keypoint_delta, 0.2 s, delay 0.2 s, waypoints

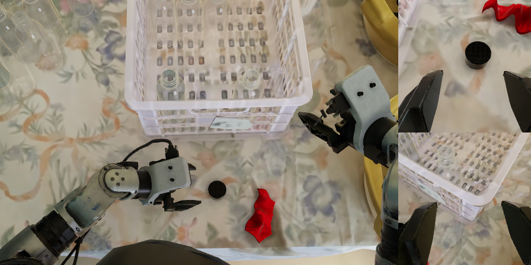R 184 554 239, -46 60 65, 82 1 57, 59. L -11 732 152, 78 62 11, 14 0 -99, 59. Camera 784, 0 94 33, 100 0 0

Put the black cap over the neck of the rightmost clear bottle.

R500500500497500497505501502 L500505497501498491500501500
